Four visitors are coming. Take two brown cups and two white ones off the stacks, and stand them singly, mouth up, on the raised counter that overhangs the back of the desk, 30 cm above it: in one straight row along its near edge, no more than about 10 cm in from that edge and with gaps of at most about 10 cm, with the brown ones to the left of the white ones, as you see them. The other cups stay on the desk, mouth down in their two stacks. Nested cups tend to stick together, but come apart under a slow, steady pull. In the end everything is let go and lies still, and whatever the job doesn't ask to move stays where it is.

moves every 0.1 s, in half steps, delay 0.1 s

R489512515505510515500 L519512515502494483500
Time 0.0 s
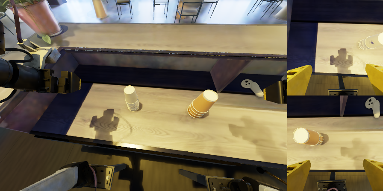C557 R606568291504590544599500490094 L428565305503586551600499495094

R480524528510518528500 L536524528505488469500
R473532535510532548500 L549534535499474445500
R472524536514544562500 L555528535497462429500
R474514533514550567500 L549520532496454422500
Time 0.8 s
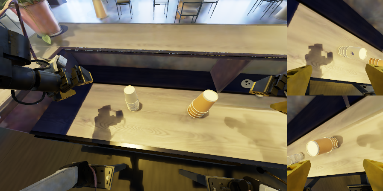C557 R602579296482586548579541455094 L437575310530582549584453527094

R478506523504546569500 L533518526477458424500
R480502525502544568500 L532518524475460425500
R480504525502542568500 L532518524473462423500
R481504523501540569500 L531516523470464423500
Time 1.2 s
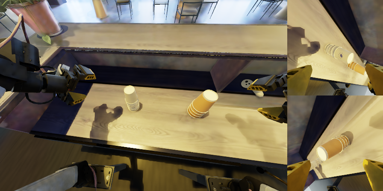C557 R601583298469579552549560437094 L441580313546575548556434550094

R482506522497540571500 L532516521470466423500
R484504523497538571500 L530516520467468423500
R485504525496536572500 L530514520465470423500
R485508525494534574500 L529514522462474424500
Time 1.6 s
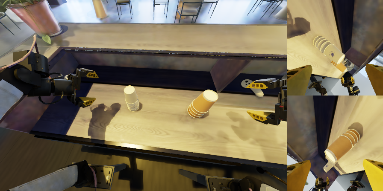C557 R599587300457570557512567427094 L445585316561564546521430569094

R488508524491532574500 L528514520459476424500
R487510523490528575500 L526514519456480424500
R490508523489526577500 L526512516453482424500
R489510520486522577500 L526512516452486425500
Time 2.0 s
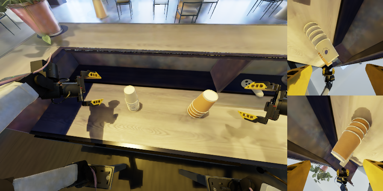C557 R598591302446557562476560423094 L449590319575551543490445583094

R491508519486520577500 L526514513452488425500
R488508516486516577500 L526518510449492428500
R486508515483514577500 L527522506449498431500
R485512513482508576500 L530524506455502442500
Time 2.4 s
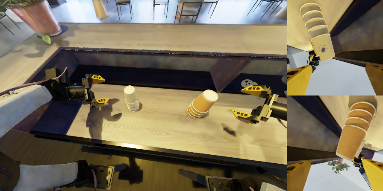C557 R598596304436543564448537423094 L452596322585536538470473591094

R485514513480506574500 L534530499461506450500
R482520511482500563500 L535530492472510466500
R476522508486496553500 L535530489479510478500
R473522505491494536500 L522516491487508485500
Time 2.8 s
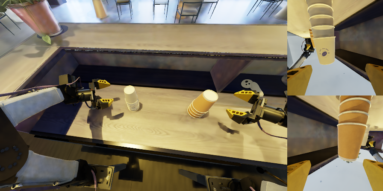C557 R596602305428529563436509423094 L456603323591526532468495595094

R470526502494492524500 L515504490492506488500
R475512501498492514500 L508498491494504489500
R485502502500492511500 L508496491494504489500
R490494499502494510500 L508494491494504489500
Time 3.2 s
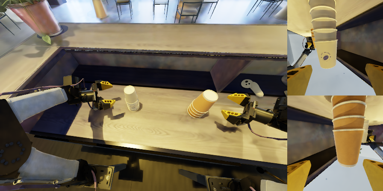C557 R593607306425525561437500422094 L457604322592526530469497595094

R490492499502496510500 L508494491494504489500
R490490499503496508500 L508494491494502489500
R490488499502496507500 L508494491494502489500
R490490496502496507500 L507494490494504489500
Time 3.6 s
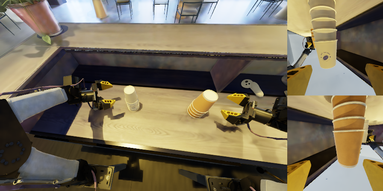C557 R594607306424525561437499422094 L457605323592525531469497595094

R490490496502496507500 L507494490494504489500
R490490496500496508500 L507492490494504489500
R490490496500496508500 L507492490494504489500
R490490496500496508500 L507492490494504489500
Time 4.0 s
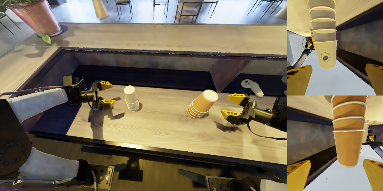C557 R594607306425524561437499422094 L457605323592525531469497595094

R490490496500496508500 L508492491494504489500
R490490496500496508500 L507492493494504489500
R490490496500496508500 L507492493494504489500
R491490497502496507500 L507492493494504489500
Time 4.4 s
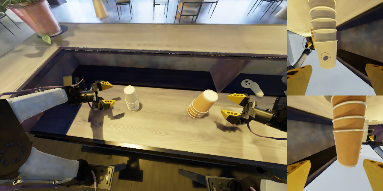C557 R593607306424524561437499422094 L457605322592525531469497595094

R493492499502496504500 L507492493494504489500
R496494502 L507490493494504489500
R497496503 L505492494495502490500
R500496503 L504492496497502492500
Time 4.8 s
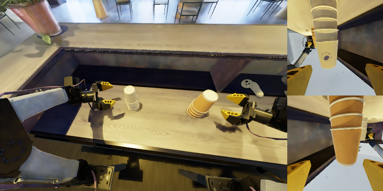C557 R592606306423522560438497421094 L457605322592524530470499595094

R500496503 L504492496497502494500
R502496504 L505492494497502494500
R502496504 L505492494497502494500
R502496504 L504492496497502494500
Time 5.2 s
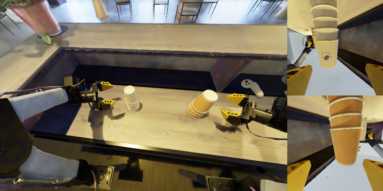C557 R592606306423522560438497421094 L457605322592524530470499595094

R502496504 L504492496497502494500
R502496504 L504492496497502494500
R478500512504490501500 L530498495497510492500
R455504519506480503500 L553502492497520489500
R437508524506472505500 L573506492497528486500
R436508525509472505500 L578508493497528486500
R437506526512472505500 L573504495499528486500
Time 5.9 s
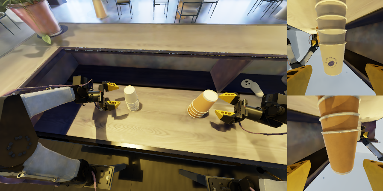C557 R584608307416520550448495415094 L466607321596522519480501598094

R437504526512474505500 L572500496501528484500
R449502526510478504500 L562498501499524486500
R457500523510482504500 L552498500499520486500
R472498521509486503500 L535496497498514487495
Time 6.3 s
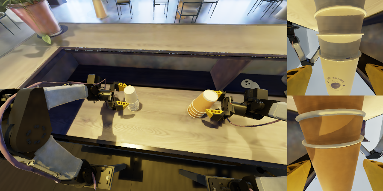C557 R573610310409516538461496408094 L478609320598518505494502600094

R481498515506490503500 L525494499497510489495
R490496510504494501495 L514490499497506492494
R496494504501498501495 L508486500496504493494
R499494501501500501494 L503486500496502493494
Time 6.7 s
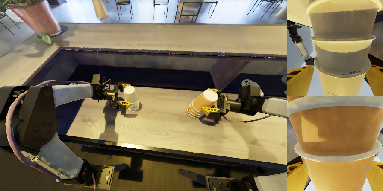C557 R570610312407515533466499406091 L481609320599516501499501600087

R500492503501500501494 L501486499494502495494
R499490501501500501494 L503486497494502495494
R499490501501500501494 L503484497494502495494
R499488501501500501494 L501484496494502495494
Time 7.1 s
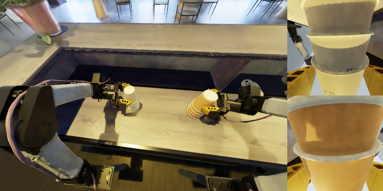C557 R570609313407514533466498406082 L481609321599516501499500600078

R500486500503500500494 L501482496494502495494
R500480500503500500494 L501476496496502493494
R500476500504500498494 L501474496496502493494
R499470501504500498495 L501470496497502494494
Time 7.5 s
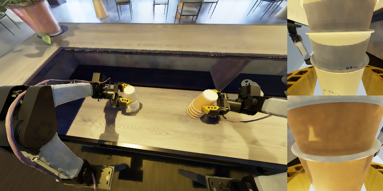C557 R570609313407514533466497406077 L481608321599516501499501600069

R499466501504500498495 L501466496497502494494
R500462503506500497507 L501462496497502494494
R500462503 L500460494497502494495
R499464501 L500458494500502494495
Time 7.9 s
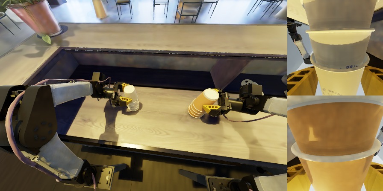C557 R570607313407514533466497406076 L482607321599515500499503600065

R499466499 L500456494500502494507
R499472499 L500460492501502493500
R499476501 L500464492503502494500
R500480503506500497500 L500468492503502494500
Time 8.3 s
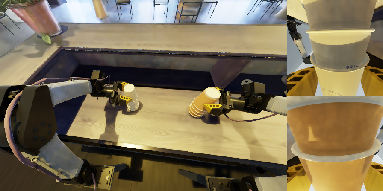C557 R570605312407514533466496406076 L482605321599516500499503600065

R500480503507500498500 L500470494503502494500
R500480503507500498500 L500470494503502494500
R500482503507500498500 L500470494503500494500
R500482503506500497500 L500472494500500494500
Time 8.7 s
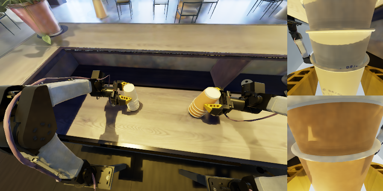C557 R570604312407514533466496406076 L482604321599516500500503600065

R499482501506500497500 L500474494500500494500
R500482503506500497500 L500476492500502494500
R500482503507500498500 L500478492500502494500
R500482503507500498500 L500478492500502494500
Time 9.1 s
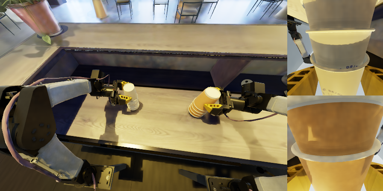C557 R570604312407514533466496406076 L482604321599516500500502600065

R500482503507500498500 L500478494500500494500
R499482501506500497500 L500478494500500494500
R500482500506500497500 L500478494500500494500
R500482500506500497500 L500478492498502493500
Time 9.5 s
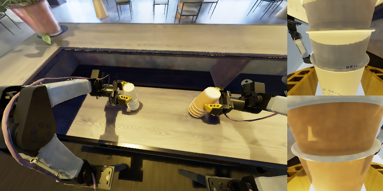C557 R570604312407514533466496406076 L482604322599516500500502600065

R500482503507500498500 L500480492497502494500
R500482503508500497500 L500480492498502493500
R500482503508500497500 L500478494500502494500
R500482503507500498500 L500478494500500494500
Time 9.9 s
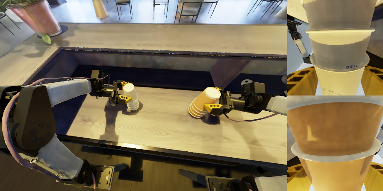C557 R570604312407514533466496406076 L482604321599516500500502600065

R500482503507500498500 L500478494500500494500
R500482503507500498500 L500480494500500494500
R500482503507500498500 L500480492500502494500
R500482503507500498500 L500480492497502494500
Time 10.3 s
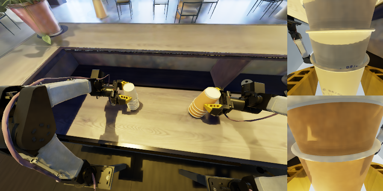C557 R570604312407514533466496406076 L482603322599516500499502600065

R500482503507500498500 L500480492498502493500
R500484503506500497500 L500478494500502494500
R500486503506500497500 L500478494500500494500
R500486503 L500478494500500494500
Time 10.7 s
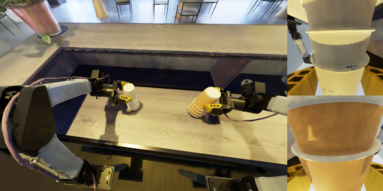C557 R570604312407514533466496406076 L482603321599516500500502600065

R500486503 L500480494500500494500
R500486503 L500480492498502493500
R500486503 L500480492497502494500
R500486503 L500480492497502494500
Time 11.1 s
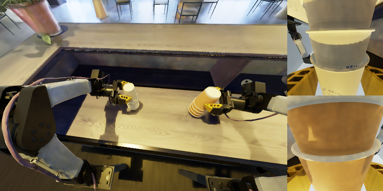C557 R570604312407514533466496406076 L482603322599516500500502600065

R500488503 L500478494500502494500
R499488501 L500480494500500494500
R500488500 L500480494500500494500
R500488500 L500480494500500494500
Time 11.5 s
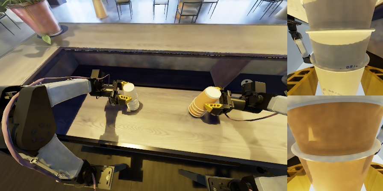C557 R570604312407514533466497406076 L482603321599516500500502600065

R500488500 L500480492498502493500
R500488500 L500480492497502494500
R500488503 L500480492497502494500
R500488503 L500480494500500494500
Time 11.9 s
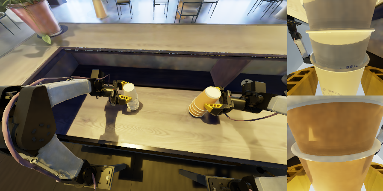C557 R570604312407514533466497406076 L482603321599516500500502600065

R500488503 L500480494500500494500
R501488501 L500480494500500494500
R500488500 L500480492498502493500
R500488503 L500480492497502494500
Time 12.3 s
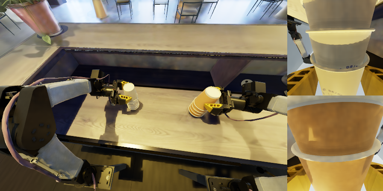C557 R570603312407514533466497406076 L482603322599516500499502600065

R500488503 L500480492497502494500
R500488503 L500480492500502494500
R501488501 L500480494500500494500
R500488500 L500480494500500494500
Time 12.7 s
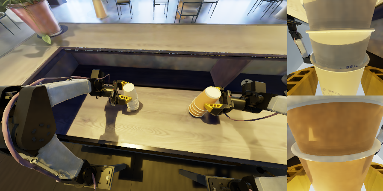C557 R570603312407514533466497406076 L482603321599516500500502600065

R500488503 L500480494500500494500
R500488503 L500480492498502493500
R500488503 L500480492497502494500
R500488500 L500480492497502494500
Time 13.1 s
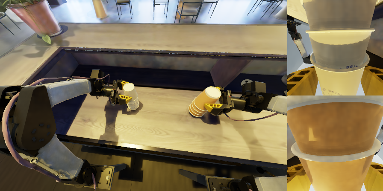C557 R570603312407514533466497406076 L482603322599516500500502600065

R500488500 L500480492498502493500
R500488500 L500480494500500494500
R500488503 L500480494500500494500
R500502503 L500480494498500493500
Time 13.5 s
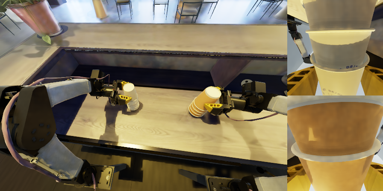C557 R570603312407514533466497406076 L482603321599516500500502600065

R500516503 L500480492498502493500
R500528500 L500480489497502494500
R499542499 L500480492497502494500
R500544497 L500480492500502494500
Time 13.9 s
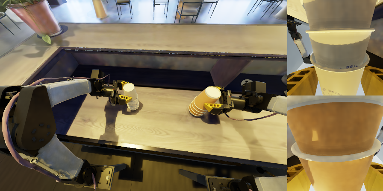C557 R570604313407514533466499406076 L482603321599516500500502600065

R499540499 L500478494500500494500
R500526500 L500480494500500494500
R499518499 L500480494500500494500
R500516497499500501518 L500480492500502494500
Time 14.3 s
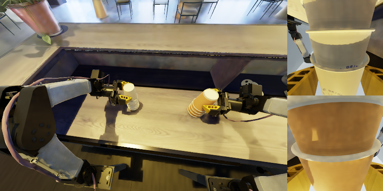C557 R570608313407514533466499406076 L482603322599516500500502600065

R500516497497500500518 L500480492497502494500
R498518496497500500511 L500480492498502493500
R498518496 L500478494500502494500
R498518496 L500478494
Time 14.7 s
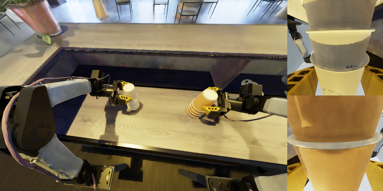C557 R570607313407514534466500406093 L482604321599516500500502600065

R498518496 L500478494500500494500
R510512490493504502500 L500480494500500494500
R521506484490508502500 L500482494498500493500
R550488476492520500500 L500480492497502494500
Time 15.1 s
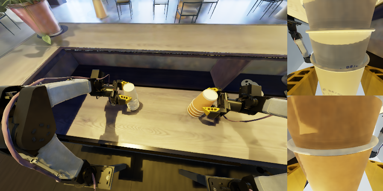C557 R570609312407514534466499406093 L482603322599516500500502600065

R577472467493530499500 L500480492497502494500
R595446454503540491500 L500480492497502494500
R597426448512542481500 L500480494500500494500
R536426449527520462500 L500480494500500494500
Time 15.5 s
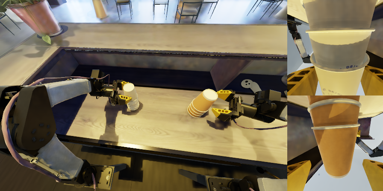C557 R583604308414514549451499413093 L482603321599516500500502600065

R479436455536498446500 L500482494500500494500
R436456466542480438500 L500480492498502493500
R437468474547476435500 L500482492497502494500
R447474484551476433500 L500480492497502494500
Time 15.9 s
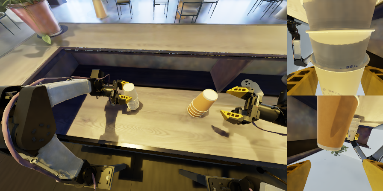C557 R580592301417522552454527415093 L482603322599516500500502600065

R454470490556476434500 L501480493498500493500
R457462493560474436500 L500480494500500494500
R457460493563474435500 L500482494500500494500
R456462495566472438500 L500478492500502494500
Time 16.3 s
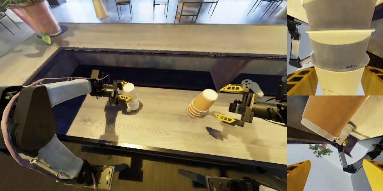C557 R570588298417532545480559421093 L482604322599516500499502600065

R455464496566472441500 L500478492498502493500
R455464502569470444500 L500478492500502494500
R454464506572470446500 L500478494
R451466512576470448500 L500478494
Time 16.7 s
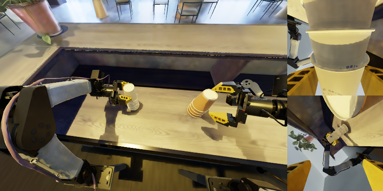C557 R560583296417540539511580441093 L482604321599516500500502600065

R450466516582470450500 L498478496500502494500
R448466523586470454500 L500476497500500494500
R449464529590470456500 L500478497500500494500
R447466533593472458500 L500480494498500493500
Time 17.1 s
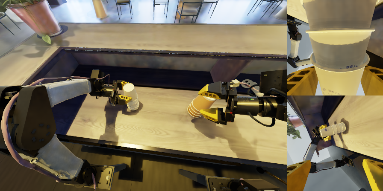C557 R548583294417545534537589473093 L482603321599516500500502600065

R445470539596472461500 L500482492497502494500
R445476544598476465500 L501482490497502494500
R445488547598478468500 L500480492497502494500
R447502549597482470500 L500480494498500493500
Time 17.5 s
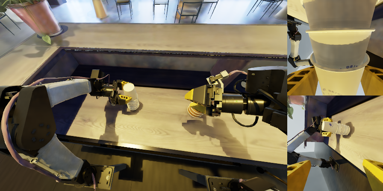C557 R537581295417544535552584517093 L482603321599516500500502600065

R447508551598486471500 L500480494500502494500
R448504556601490474500 L500480494500502494500
R450500557604492476500 L500480492500502494500
R451496558607496479500 L500482494498500493500
